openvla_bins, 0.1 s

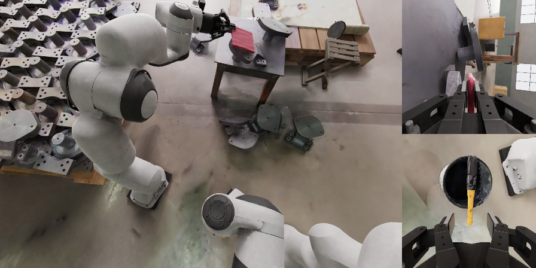R 110 332 604, 23 52 82, 69 50 -52, 47. L 137 -480 737, 94 -5 35, 30 -38 -87, 9. Camera 960, 0 -34 -94

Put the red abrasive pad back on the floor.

128 128 128 128 128 128 140 123 127 118 128 128 128 1
